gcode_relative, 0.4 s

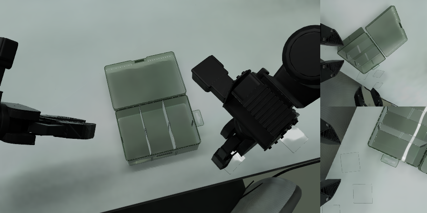R 331 -183 80, 0 0 -100, 42 -91 1, 66. L 415 93 160, 0 -70 -71, -58 -58 57, 29. Camera 149 19 845, 37 -9 -93, -24 -97 0

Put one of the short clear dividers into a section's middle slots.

T1 G91 G1 X-1.0 Y1.7 Z-44.5 A0.3 B0.4 C6.4 S65.9
T2 G91 G1 X0.0 Y0.0 Z0.0 A0.0 B0.0 C0.0 S28.3
